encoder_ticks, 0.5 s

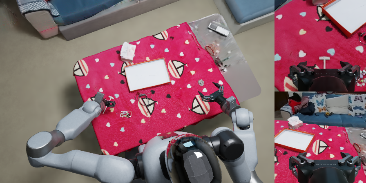R joints -121 72 71 135 19 -32 -36, 306 -344 238, 79 20 -58, 27 -96 3, 102. L joints -18 -24 103 -105 -82 20 -8, 423 251 57, 34 -27 -90, -63 -78 0, 101. Camera 100 126 1479, 22 -5 -97, -25 -97 0
676,2866,2856,3588,2265,1684,1633,102,1840,1773,3221,853,1110,2281,1958,101

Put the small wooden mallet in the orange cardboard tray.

676,2866,2856,3588,2265,1684,1633,102,1883,1814,3216,846,1166,2258,1970,101
